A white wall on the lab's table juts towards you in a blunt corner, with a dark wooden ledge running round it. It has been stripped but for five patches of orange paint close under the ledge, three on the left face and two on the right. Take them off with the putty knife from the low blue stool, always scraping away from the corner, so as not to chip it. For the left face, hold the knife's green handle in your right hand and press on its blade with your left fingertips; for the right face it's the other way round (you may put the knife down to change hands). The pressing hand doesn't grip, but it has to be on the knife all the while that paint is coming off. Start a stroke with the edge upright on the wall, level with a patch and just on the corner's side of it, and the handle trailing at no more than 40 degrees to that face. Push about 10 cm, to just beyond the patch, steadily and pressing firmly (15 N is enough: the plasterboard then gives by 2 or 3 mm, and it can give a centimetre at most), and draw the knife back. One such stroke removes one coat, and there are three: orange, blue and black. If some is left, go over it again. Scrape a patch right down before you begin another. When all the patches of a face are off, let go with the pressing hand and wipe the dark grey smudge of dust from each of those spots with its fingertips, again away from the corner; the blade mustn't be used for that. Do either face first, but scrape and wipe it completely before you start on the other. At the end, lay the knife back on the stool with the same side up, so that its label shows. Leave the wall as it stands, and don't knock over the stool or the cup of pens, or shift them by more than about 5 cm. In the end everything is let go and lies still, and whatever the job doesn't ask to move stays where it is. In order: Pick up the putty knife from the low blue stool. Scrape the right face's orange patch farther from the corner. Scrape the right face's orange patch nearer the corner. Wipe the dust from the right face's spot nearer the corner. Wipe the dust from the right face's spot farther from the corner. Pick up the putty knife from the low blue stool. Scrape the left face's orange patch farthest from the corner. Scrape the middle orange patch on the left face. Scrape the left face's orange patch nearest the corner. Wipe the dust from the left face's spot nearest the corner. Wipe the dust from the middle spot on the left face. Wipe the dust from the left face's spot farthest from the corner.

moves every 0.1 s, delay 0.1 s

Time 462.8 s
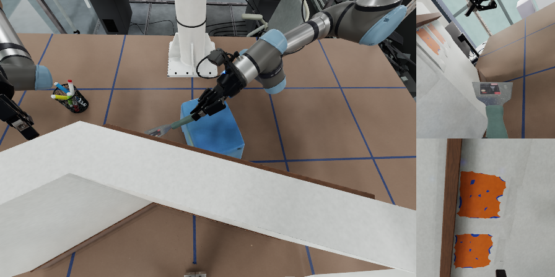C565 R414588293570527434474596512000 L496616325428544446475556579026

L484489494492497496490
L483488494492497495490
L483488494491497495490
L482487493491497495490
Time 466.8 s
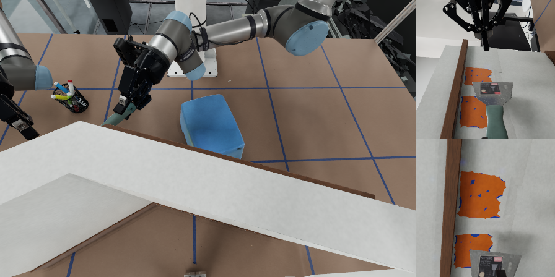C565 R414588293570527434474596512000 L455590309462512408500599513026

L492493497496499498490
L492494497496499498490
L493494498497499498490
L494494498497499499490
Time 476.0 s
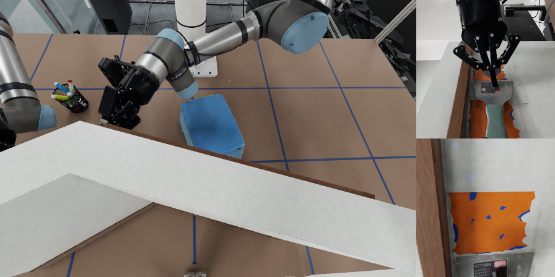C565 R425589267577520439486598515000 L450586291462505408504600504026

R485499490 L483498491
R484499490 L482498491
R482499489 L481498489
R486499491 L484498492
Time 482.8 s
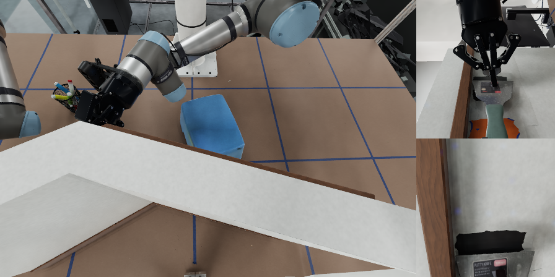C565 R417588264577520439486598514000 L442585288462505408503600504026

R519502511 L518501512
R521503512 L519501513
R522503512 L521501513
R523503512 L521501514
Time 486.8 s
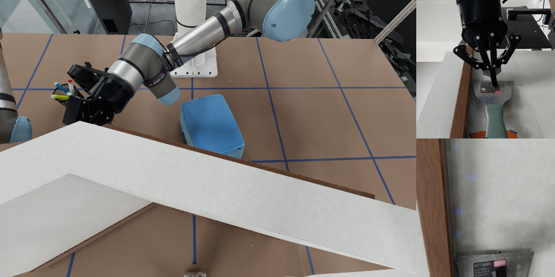C565 R412588261577520439486598514000 L437585284462505408503600504026

R521502515 L520501516
R521502515 L520501516
R518502513 L517501514
R517503512 L516501513
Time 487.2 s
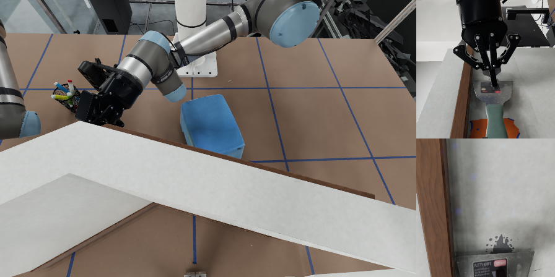C565 R416588264577520439486598514000 L441585287462505408503600504026

R517503511 L515501512
R516503511 L515501512
R516502510 L514501511
R514502510 L513501511
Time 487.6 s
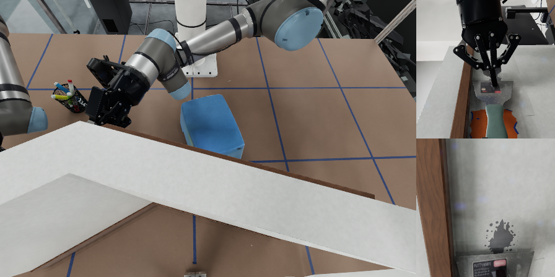C565 R421588266577520439486598514000 L446585290462505408503600504026

R513502509 L512501510
R512502508 L511501509
R511502508 L510501509
R510502507 L508501508
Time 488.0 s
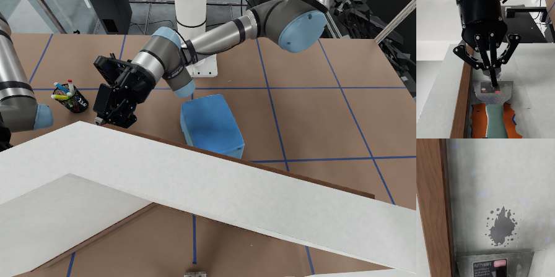C565 R424588268577520439486598514000 L449585292462505408503600504026

R509502507 L507501507
R508502506 L507501507
R508502506 L506501506
R507502505 L506501506
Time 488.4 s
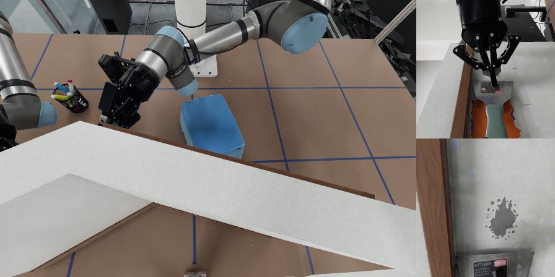C565 R426588270577520439486598514000 L451585293462505408503600504026

R506502505 L505501506
R506502505 L504501505
R505502504 L504501505
R505503504 L503501505
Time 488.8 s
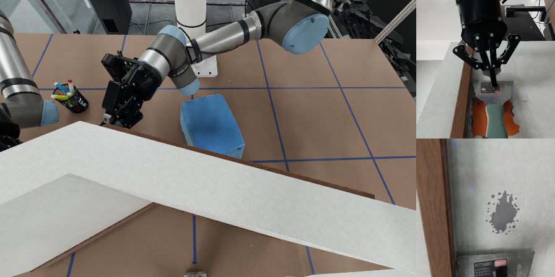C565 R427588270577520439486598514000 L452585294462505408503600504026

R504503504 L503500505
R504503504 L503500505
R504502504 L503500505
R504502504 L503501505
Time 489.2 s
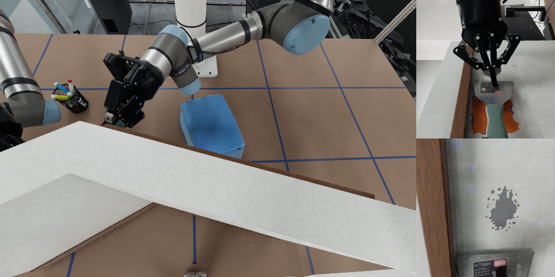C565 R428588271577520439486598514000 L453585295462505408503600504026

R504502504 L503501504
R504502504 L503501504
R504502504 L503501504
R504502504 L503501504
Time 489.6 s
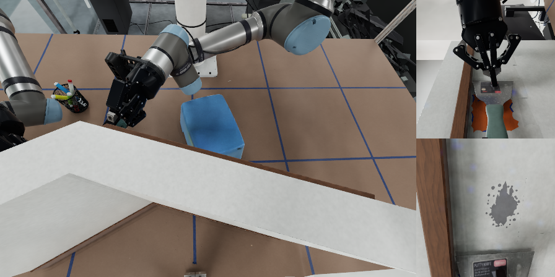C565 R429588272577520439486598514000 L454585295462505408503600504026

R504502503 L502501504
R503502502 L501501504
R502502502 L500501503
R501502502 L500501503
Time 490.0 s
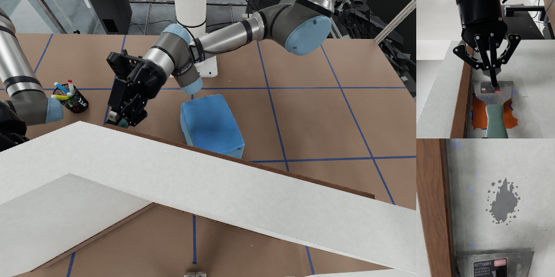C565 R430588272577520439486598514000 L455585296462505408503600504026

R501502502 L500500502
R501502502 L499500502
R500502501
hold
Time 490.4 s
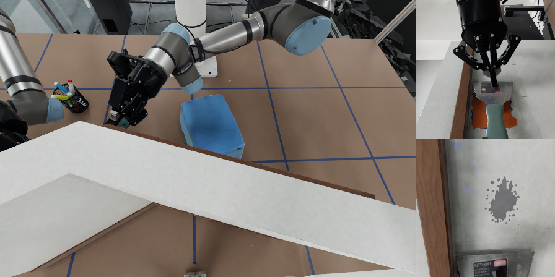C565 R430588272577520439486598514000 L455585296462505408503600504026

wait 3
R505500503 L505500502
R510500506 L511500505
R515499508 L516500508
R519499510 L520501510
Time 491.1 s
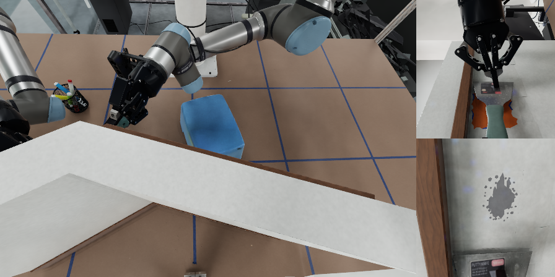C565 R431589273577520439486598515000 L456585297462505408503600504026

R521499511 L521500511
R522499512 L522500512
R521499512 L521500512
R521499512 L521501512
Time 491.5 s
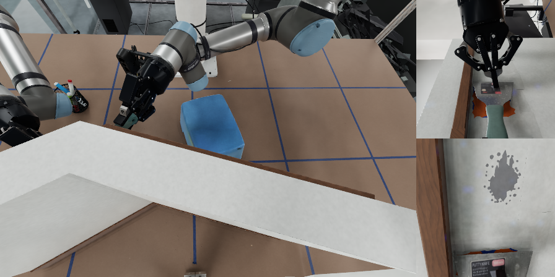C565 R436589276577520439486598515000 L460585299462505408503600504026

R521499512 L521501512
R521500512 L521501512
R521500512 L522501512
R521500513 L522500512
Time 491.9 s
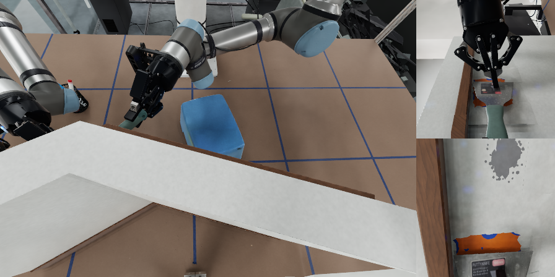C565 R441589278577520439486598515000 L465585302462505408503600504026

R521499513 L522500513
R520499512 L521500512
R520499511 L520500511
R519499510 L519501510
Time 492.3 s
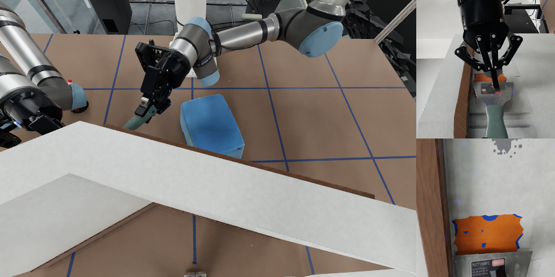C565 R446589281577520439486598515000 L470585305462505408503600504026

R517499509 L518501509
R516499508 L516501508
R515498507 L515500507
R514498507 L513500507
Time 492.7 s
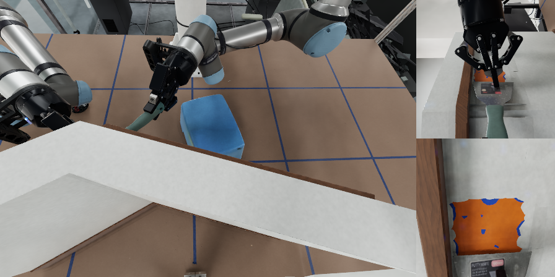C565 R449589284576520439486598515000 L474585308462505408503600504026

R513498506 L512500506
R512498506 L511500505
R511498505 L510500505
R510498504 L509501504
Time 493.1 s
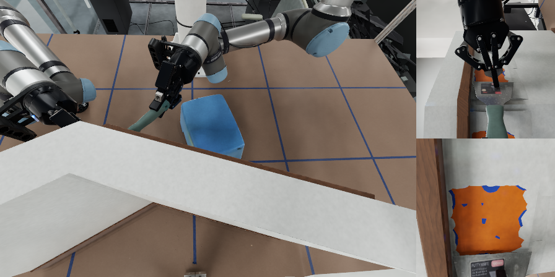C565 R452589285576520439486598515000 L477585309462505408503600504026

R509499504 L509501504
R509499503 L508501503
R508499503 L507500503
R507498503 L506500503
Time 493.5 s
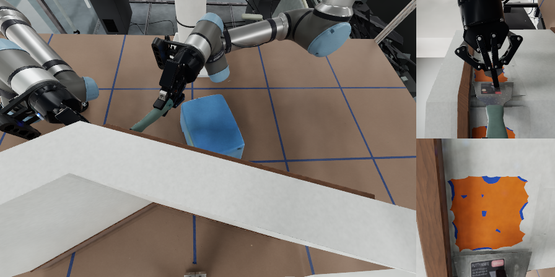C565 R454589286576520439486598515000 L479585310462505408503600504026

R506498503 L506500503
R506498503 L505500502
R506498502 L505500502
R505498502 L504500502
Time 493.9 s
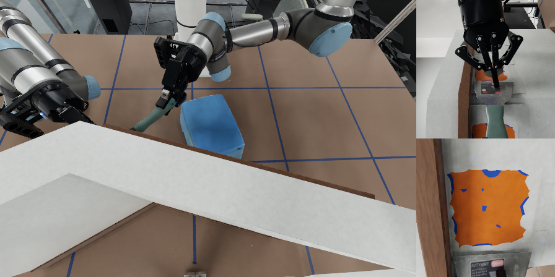C565 R456589287576520439486598515000 L480585311462505408503600504026

R504498500 L503501500
R503498499 L503501499
R503498498 L502501498
R502499497 L502500497
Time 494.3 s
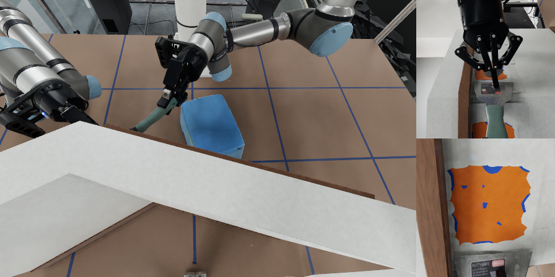C565 R456589287576520439486598515000 L481585311462505408503600504026

R502499496 L501500496
R501499496 L501500496
R501499496 L502500495
R500498496 L501500495
